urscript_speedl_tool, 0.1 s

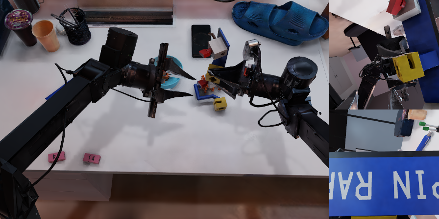R 102 593 395, -96 2 29, 7 98 17, 34. L 42 586 360, 93 36 -3, 19 -42 89, 31. Camera 843, -2 89 46, 100 3 0

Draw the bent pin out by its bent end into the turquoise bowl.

speedl(in_tool([-0.008, -0.003, -0.020, -0.12, -0.12, -0.23]), a=5) # right
rq_move(188) # right
speedl(in_tool([0.051, -0.068, 0.024, 0.28, 0.02, -0.15]), a=5) # left
rq_move(154) # left
